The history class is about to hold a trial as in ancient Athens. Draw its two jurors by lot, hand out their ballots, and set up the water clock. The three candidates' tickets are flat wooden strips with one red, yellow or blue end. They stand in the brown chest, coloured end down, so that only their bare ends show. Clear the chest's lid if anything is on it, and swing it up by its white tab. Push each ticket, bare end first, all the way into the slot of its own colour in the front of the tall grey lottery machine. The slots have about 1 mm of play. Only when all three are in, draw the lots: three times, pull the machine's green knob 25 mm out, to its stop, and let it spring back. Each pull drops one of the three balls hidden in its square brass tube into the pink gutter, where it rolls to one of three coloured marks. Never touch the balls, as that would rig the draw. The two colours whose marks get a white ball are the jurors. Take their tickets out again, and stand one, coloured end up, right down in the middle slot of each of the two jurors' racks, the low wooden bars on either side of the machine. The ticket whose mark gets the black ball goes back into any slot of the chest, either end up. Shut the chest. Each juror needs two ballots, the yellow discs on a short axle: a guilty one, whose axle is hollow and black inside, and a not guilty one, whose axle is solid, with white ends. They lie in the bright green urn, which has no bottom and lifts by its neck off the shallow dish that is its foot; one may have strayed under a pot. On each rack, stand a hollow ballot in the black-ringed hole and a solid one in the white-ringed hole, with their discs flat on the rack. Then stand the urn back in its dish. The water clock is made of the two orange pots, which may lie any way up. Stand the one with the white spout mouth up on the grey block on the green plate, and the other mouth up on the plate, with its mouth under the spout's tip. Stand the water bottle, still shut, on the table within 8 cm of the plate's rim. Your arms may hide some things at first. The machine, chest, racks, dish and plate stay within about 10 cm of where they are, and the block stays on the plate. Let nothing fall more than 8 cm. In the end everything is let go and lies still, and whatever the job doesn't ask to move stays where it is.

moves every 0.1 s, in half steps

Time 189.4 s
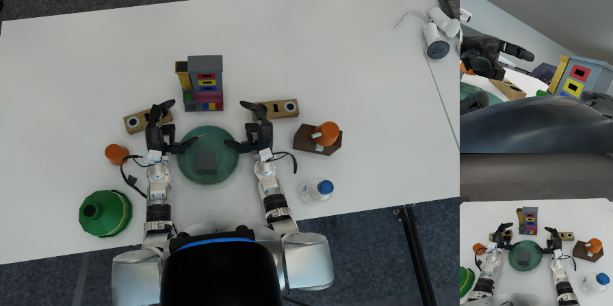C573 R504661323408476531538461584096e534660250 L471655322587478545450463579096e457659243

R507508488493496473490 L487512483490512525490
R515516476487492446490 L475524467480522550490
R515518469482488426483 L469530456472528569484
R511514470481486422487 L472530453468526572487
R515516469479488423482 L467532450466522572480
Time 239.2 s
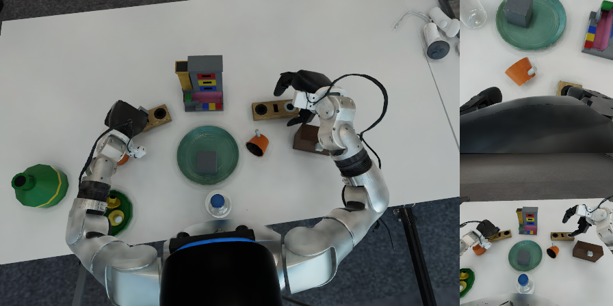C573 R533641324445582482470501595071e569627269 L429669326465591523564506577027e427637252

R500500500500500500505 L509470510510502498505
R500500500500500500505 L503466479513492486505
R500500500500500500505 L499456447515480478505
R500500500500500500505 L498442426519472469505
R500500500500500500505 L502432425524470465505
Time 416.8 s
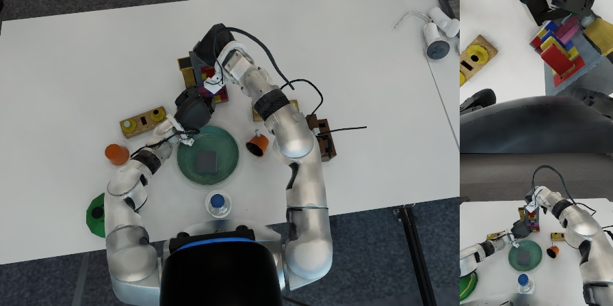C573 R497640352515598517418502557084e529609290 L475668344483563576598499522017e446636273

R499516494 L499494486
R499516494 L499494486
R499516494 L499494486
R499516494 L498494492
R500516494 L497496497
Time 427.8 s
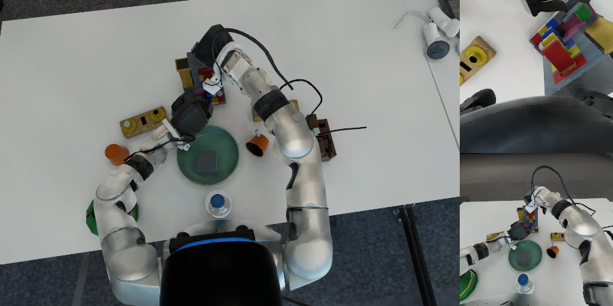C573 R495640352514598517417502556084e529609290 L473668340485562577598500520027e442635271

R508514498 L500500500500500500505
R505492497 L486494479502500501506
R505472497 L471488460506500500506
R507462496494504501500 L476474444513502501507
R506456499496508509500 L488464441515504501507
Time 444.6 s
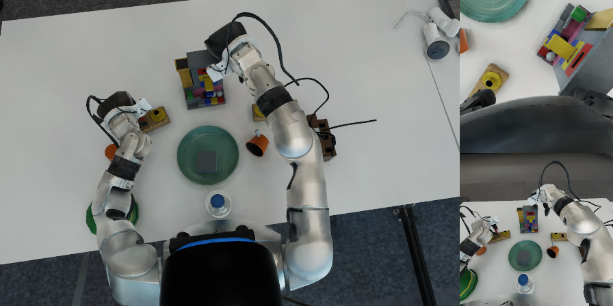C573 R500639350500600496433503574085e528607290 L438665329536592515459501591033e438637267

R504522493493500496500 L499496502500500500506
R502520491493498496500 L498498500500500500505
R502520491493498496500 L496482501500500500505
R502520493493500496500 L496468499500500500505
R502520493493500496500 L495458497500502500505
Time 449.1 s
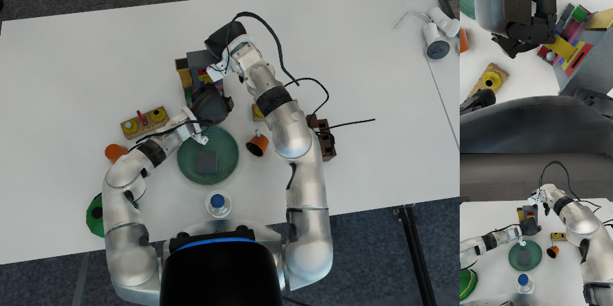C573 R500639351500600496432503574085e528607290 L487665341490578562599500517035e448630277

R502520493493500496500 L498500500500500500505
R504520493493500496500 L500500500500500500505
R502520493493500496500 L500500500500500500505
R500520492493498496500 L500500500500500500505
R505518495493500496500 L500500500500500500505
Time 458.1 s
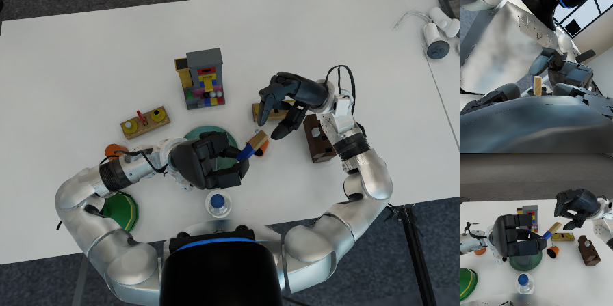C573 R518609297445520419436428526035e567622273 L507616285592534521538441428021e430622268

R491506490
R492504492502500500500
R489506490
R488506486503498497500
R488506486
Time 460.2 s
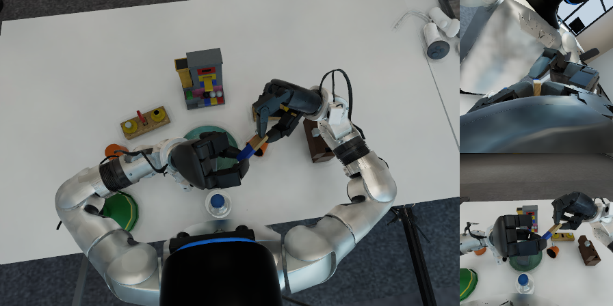C573 R516611294446523419434429524007e568622272 L507616285592534520538441428025e430622268

L500500500500500500520
L500500500500500500514
L500500500500500500510
L500500500500500500508
L500500500500500500507
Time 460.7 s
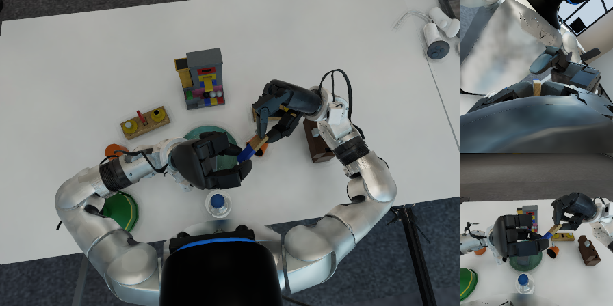C573 R516611294446523419434429524007e568622272 L507616285592534520538441428036e430622268

L500500500500500500506
L500500500500500500506
L478490493500500500506
L454482489500500500506
L462486489500500500505
L485494491498502499505
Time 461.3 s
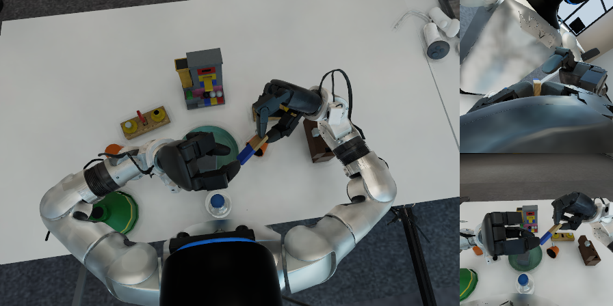C573 R516611294446523419434429524007e568622272 L501614285591534522539442428037e426619264

L499500494498502499505
L500502498498500500505
L500502498498500500505
L498502500498500500505
L498502500498500500505
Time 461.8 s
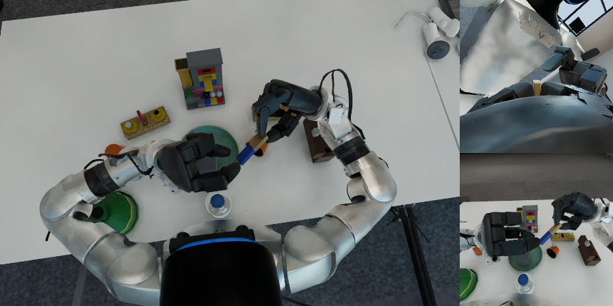C573 R516611294446523419434429524007e568622272 L501614284592534521537442428037e426619264

L498502500498500500505
L500502502498500500505
L500500502500500500505
L500500502500500500505
L500500500500500500505
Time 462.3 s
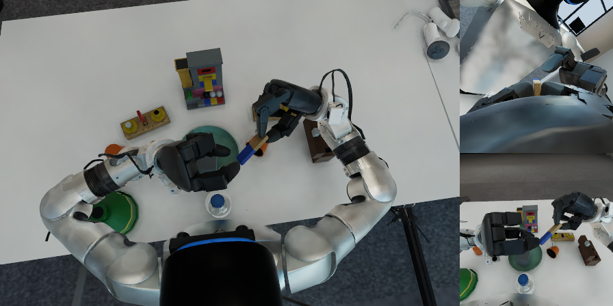C573 R516611294446523419434429524007e568622272 L501614284592534521538441429037e426619264

L500500500500500500505
R542504510496510484496 L490508525486480512510
R585508518493520471496 L480514552474458521510
R613516525487530458496 L474518568466446527514
R616522527483532455496 L476518570461442526513
R612534530481538447496 L475518572462442528516
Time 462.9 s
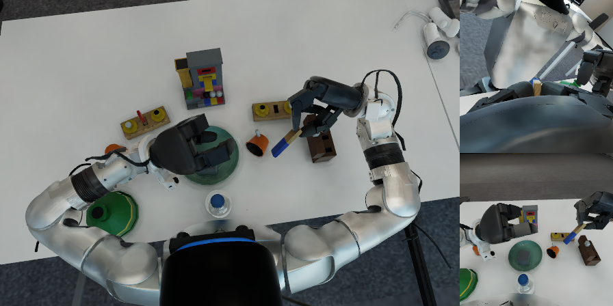C573 R532613297440532426424446538007e573615266 L497618295576553537564438455044e424616260

R609542531480542443496 L475516572462442528513
R600552531478544437496 L473516575464442528516
R597560527476544436496 L471520575462440528514
R591564527476544436496 L469520576462440528516
R589566525475544434496 L469520576462440528513
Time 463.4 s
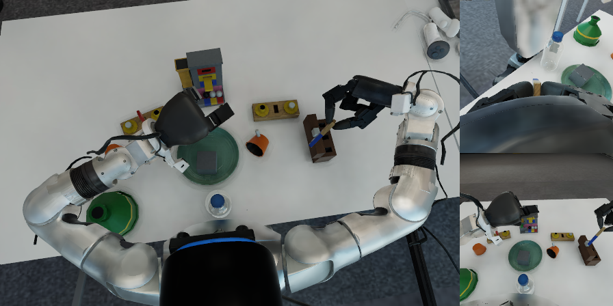C573 R555623305438554442428491569007e574610264 L491622311539581543587452510058e426611264

R582570523475546434496 L466520579464438530516
R578574522473546434496 L464522579464438530513
R560578518476544438496 L461520582464436530516
R547578515477544440496 L459520582462436530514
R524574506479536448496 L457518583465434531516e570482551
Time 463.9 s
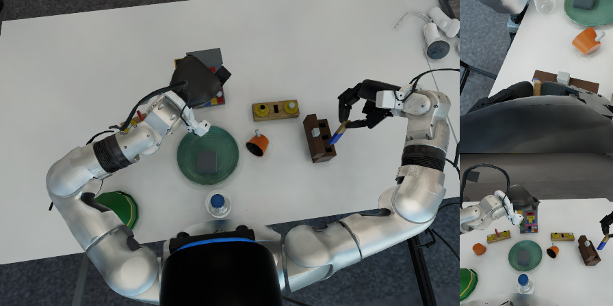C573 R567637311449572452459528587007e574608263 L486628327502597525580484557071e437607275

R508566506483528457496 L454516581465434531513e581482546
R504564501486520468496 L453512584467434533516
R504564499490514478496 L449510585469434532514
R505544497495508487496 L458504556481454523511
R505526497496504493496 L461498526493474512508
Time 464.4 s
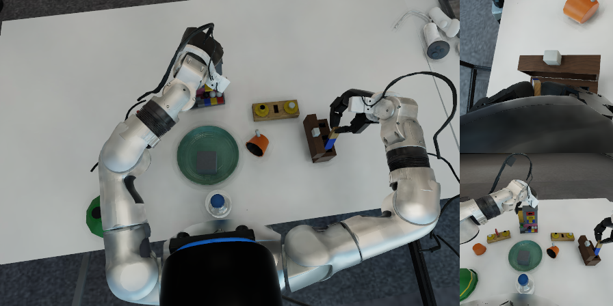C573 R567648312457577453475540588007e575608262 L482632341478598497554514583081e457604283

R505512497 L473490509501490506507
R507508496 L491488504503498505506
R509508494 L493488504503498505506
R509508494 L493488506505498505506
R507506494 L495490505505500503505
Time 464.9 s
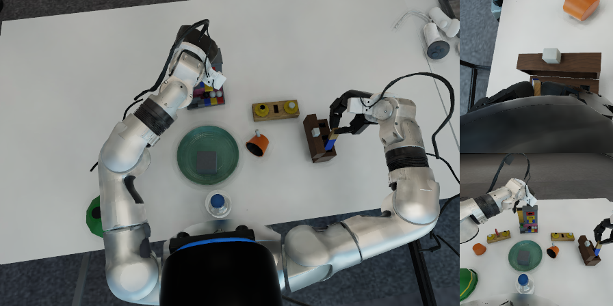C573 R567649311457577453475540588007e575608262 L479632342477597495550516585083e458604283

R505502497 L497494503502500501505
L499494502502500501505
L499496502502500501505
L500498502502500501505
L500500500500500500505
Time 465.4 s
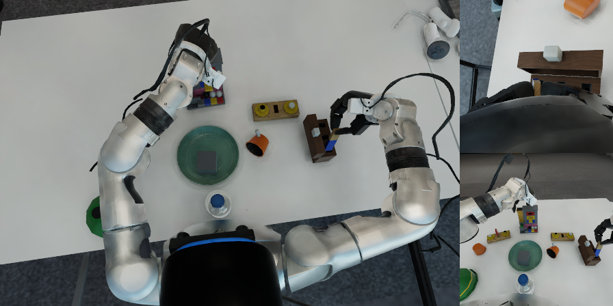C573 R568649311458577453476541588007e575608262 L479631343476597497550515585083e458604283

L500500500500500500505
L502500500500500500505
R500506500 L502500500500500500505
R500512498 L500500500500500500505
R500514500 L500500500500500500505
R498514500 L502500500500500500505
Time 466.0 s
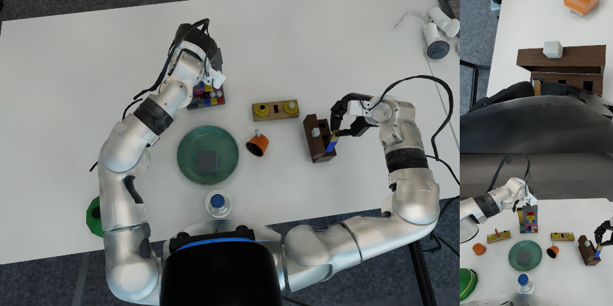C573 R568651311458577452477541588007e575608262 L479631343476597497550515585083e458604283

R501510506 L500500500500500500505
R504506509 L500500500500500500505
R507504511 L500500500500500500505
R508504508 L500500500500500500505
R504502501511500495496 L500500500500500500505
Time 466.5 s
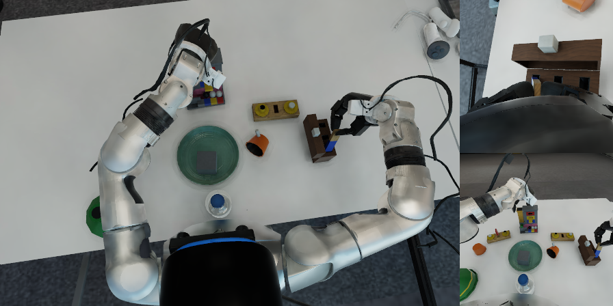C573 R569652312458578453476541588007e574609262 L479631343476597497550515585083e458604283

R499500494520502491496 L500500500500500500505
R491500488528502487496 L500500500500500500505
R485502487528502489496 L500502500500500500505
R485502491522502490496 L500500500500500500505
R485502489523502492496 L500500500500500500505
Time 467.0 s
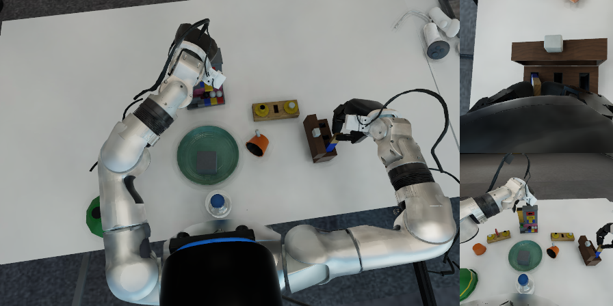C573 R569652309464588470482525595007e577604254 L479631343476597497550515585083e458604283

R487502489526502489496 L500500500500500500505
R487502489524500490496 L500500500500500500505
R487502489522500490496 L500500500500500500505
R486502487524502490496 L500500500500500500505
R489502488522502490496 L500500500500500500505
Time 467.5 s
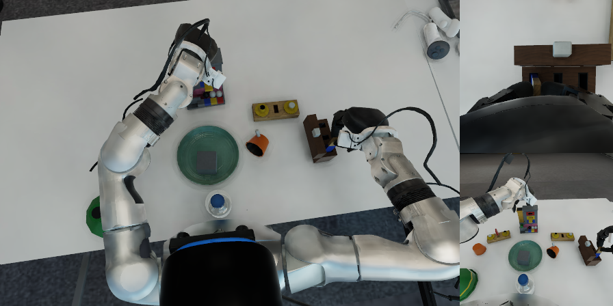C573 R568652306471595488486508599007e577600247 L479631343476597497550515585083e458604283

R489508490521500493496 L500500500500500500505
R489512490517500494496 L500500500500500500505
R492516492511500495496 L500500500500500500505
R495518495 L500500500500500500505
R498518499 L500500500500500500505
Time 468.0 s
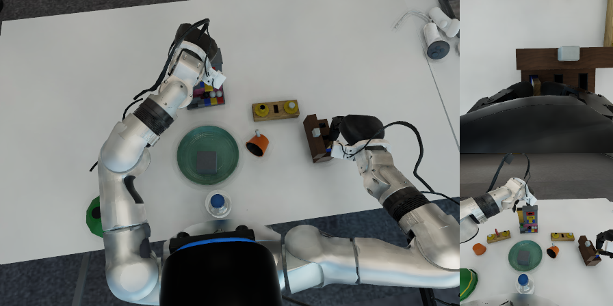C573 R567654305475597498487499599007e576599245 L479631343476597497550515585083e458604283

R496520499 L500500500500500500505
R498520499 L500500500500500500505
R500518498 L500500500500500500505
R500518498 L500500500500500500505
R500520498 L500500500500500500505
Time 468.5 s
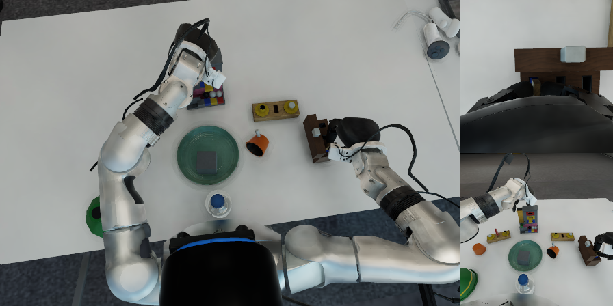C573 R567657305475597498487499599006e577600246 L479631343476597497550515585083e458604283

R500518498 L500500500500500500505
R500520498 L500500500500500500505
R500522498 L500500500500500500505
R497524497 L500500500500500500505
R497526495 L500500500500500500505
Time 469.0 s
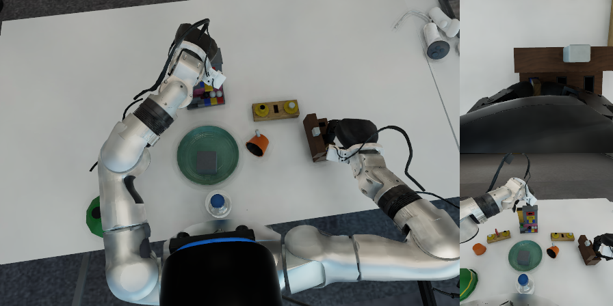C573 R567659306475597500487497599006e577601247 L479631343476597497550515585083e458604283

R499528494 L500500500500500500505
R499528494 L500500500500500500505
R499518494 L500500500500500500505
R499510494 L500500500500500500505
R499508494 L500500500500500500505
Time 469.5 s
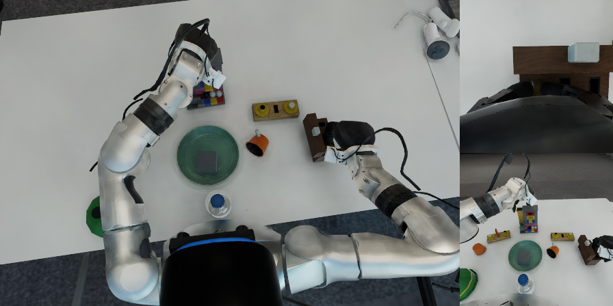C573 R567662305475597499487498599006e577603249 L479631343476597497550515585083e458604283

R499508494 L500500500500500500505
R499508494 L500500500500500500505
R499508496 L500500500500500500505
R499506496 L500500500500500500505
R499506496 L500500500500500500505
R499504496 L500500500500500500505
R499504496 L500500500500500500505
